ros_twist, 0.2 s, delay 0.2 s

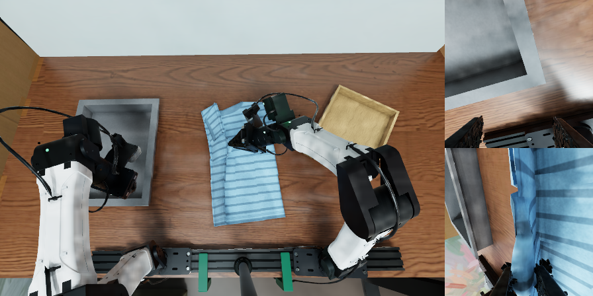R 339 24 91, 0 81 -59, -1 -59 -81, 11. L 193 309 174, 0 -1 -100, -31 -95 1, 44. Camera 64 35 799, 35 3 -94, 1 -100 -3

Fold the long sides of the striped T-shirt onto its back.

right_twist: {linear: {x: -0.001, y: -0.007, z: -0.053}, angular: {x: -0.01, y: 0.02, z: 0.02}}
right_gripper: {position: 0.000}
left_twist: {linear: {x: 0.000, y: 0.000, z: 0.000}, angular: {x: 0.00, y: 0.00, z: 0.00}}
left_gripper: {position: 0.045}
